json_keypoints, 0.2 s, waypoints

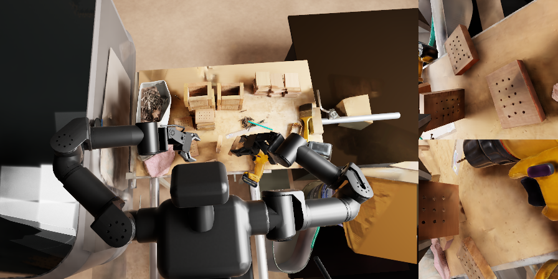R 327 -162 89, 18 71 -68, -86 45 25, 65. L 306 22 130, -14 -55 -82, 97 -25 0, 88. Camera 1 -27 1258, 30 -1 -95, -6 -100 -1
{"right": {"points": [306.5, -248.2, 170.7, 364.2, -181.6, 78.7, 290.8, -143.4, 100.0]}, "left": {"points": [323.3, 87.5, 229.2, 358.8, 8.3, 130.4, 254.2, 35.0, 130.3]}}

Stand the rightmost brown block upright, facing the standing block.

{"right": {"points": [315.4, -230.3, 168.0, 355.7, -159.5, 77.2, 313.0, -146.6, 79.3]}, "left": {"points": [323.1, 86.7, 229.5, 358.7, 7.3, 130.6, 254.0, 34.5, 130.3]}}
